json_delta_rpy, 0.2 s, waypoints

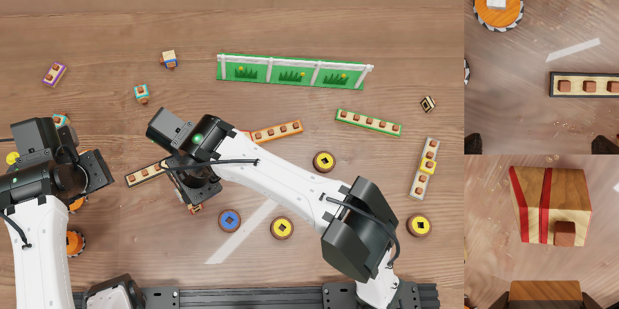R 219 127 126, -9 28 -96, -85 -53 -7, 31. L 244 307 161, 36 -1 -93, 40 -90 17, 57. Camera 20 38 903, 33 -1 -94, -2 -100 0

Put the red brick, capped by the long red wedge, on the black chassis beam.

{"right": {"position": {"x": -3.7, "y": -4.7, "z": -12.7}, "rotation": {"roll": -1.3, "pitch": 1.0, "yaw": 0.0}, "grip": 0.00}, "left": {"position": {"x": -2.9, "y": 6.1, "z": 3.2}, "rotation": {"roll": 2.3, "pitch": -0.8, "yaw": -0.6}, "grip": 0.62}}
